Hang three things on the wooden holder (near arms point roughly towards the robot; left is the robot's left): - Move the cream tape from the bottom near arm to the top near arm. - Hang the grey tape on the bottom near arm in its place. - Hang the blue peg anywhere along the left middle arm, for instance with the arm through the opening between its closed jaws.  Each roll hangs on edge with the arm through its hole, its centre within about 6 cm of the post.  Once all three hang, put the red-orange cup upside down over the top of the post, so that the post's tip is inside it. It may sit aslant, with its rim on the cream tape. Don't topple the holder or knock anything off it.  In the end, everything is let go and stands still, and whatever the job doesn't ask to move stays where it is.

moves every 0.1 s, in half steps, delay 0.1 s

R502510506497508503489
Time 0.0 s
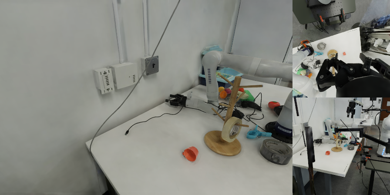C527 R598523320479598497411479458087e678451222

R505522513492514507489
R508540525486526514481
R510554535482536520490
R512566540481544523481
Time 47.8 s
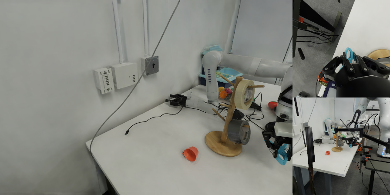C527 R623621344508599491411511544034e648462288

R466438427491448482490
R464436437491448482490
R462438448490448480490
R460438460489448478490
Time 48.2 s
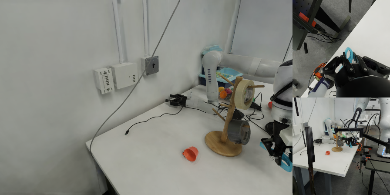C527 R615614332519597488403520515034e645458280

R456438477488450477490
R452438487488450475490
R448438499487452473490
R445440507487452473490
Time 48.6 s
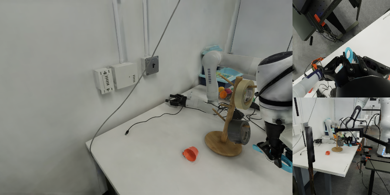C527 R607607327532594487405530488034e641457277

R440446518486454471490
R436452523485454469490
R435456532487456467490
R431456538487456467490
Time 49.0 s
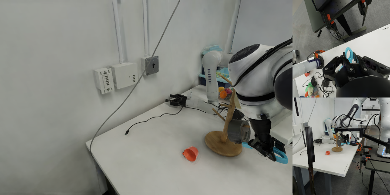C527 R599598328545589489414539467034e637459277

R430456545486458465490
R428454551488458464490
R426454558490458463490
R426454562489460461490
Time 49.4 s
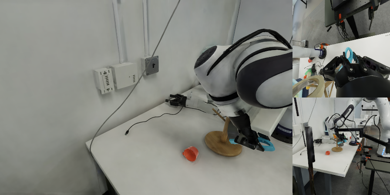C527 R589590333562578496434550444034e627467282

R427454564491460461490
R426454568491460461490e405592515
R444468553495472472490
R445466557497472471490
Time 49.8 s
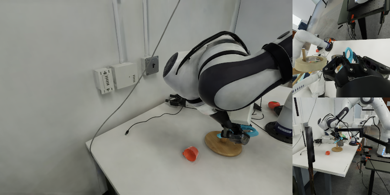C527 R580584340574567505454555431034e618475286

R445458561497470467490
R458464551500476474490
R451462554500474472490
R449458561498470468490
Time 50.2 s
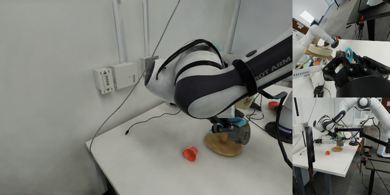C527 R573579348581556515474558423034e608486286

R447452571498464464490
R444452574500462463490
R453460566501466465490
R464466560501468470490
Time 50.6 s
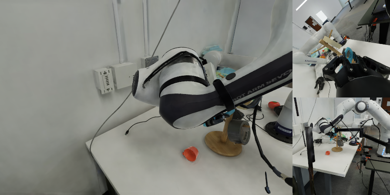C527 R568573357585543528498558419034e601494285

R481478549501476476490
R496486543501480482490
R507492534502486488490
R509494527502490495490
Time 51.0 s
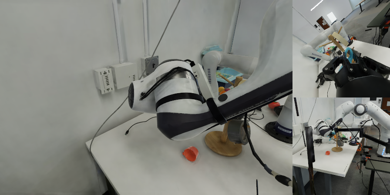C527 R566572364586534537513556418034e598499285

R509498522503492497490
R506498519504492499490
R506498519504492500490
R506500519504492500490
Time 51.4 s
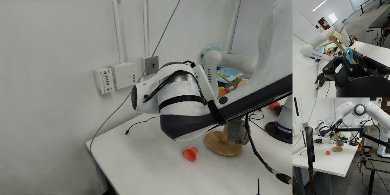C527 R569573366587533537515555418034e599499285

R507500519504492500490
R509500518504492500490
R504496516504492500490
R501492513505492502490
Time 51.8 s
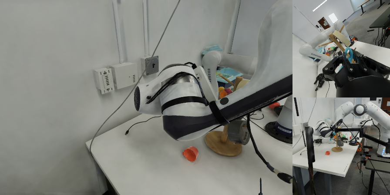C527 R570574367587532538515555418034e599499286

R500492511505494502490
R500492511505494502490
R500490511505494502490
R500490511505494502490
R500490511505494502490
R500490511505494502490
R500490511505494502490
R501490508504494500490
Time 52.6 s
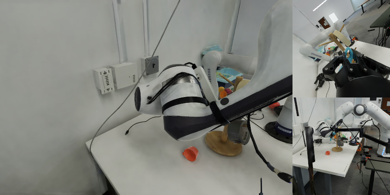C527 R570575368586532538516555418034e599499286

R501490504
R502492499
R501496497
R499496498
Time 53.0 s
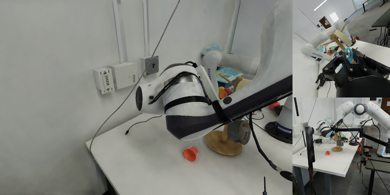C527 R570574369586532540517556419034e600498286

R497496497
R497496497
R497494497
R497494497
R495494498
R495496498
R495496498
R494496500
R491496504
R493498505
R496500506
R499502507
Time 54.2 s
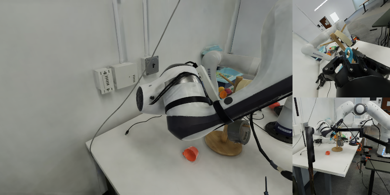C527 R571574370586532541517556419034e600498286

R500504506
R502506506
R504506505
R501504504
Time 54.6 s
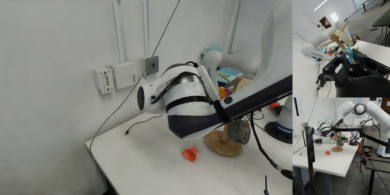C527 R572574371586532540517556419034e600498286

hold
hold
R495500498
R495500498
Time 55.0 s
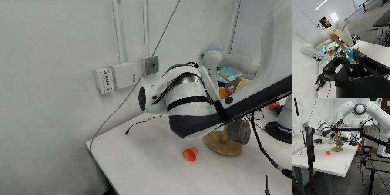C527 R572575371586532541517556419034e600498287

R495500498
R495500498
R495500498
R495500498
R495500498
R497500497
R497500497
R497500497
R505504502
R513510506
R522516511
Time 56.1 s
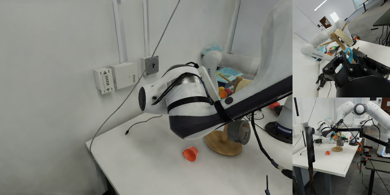C527 R572575371586532541517557420034e600498287

R528518515
R523512514
R520510513
R516508513
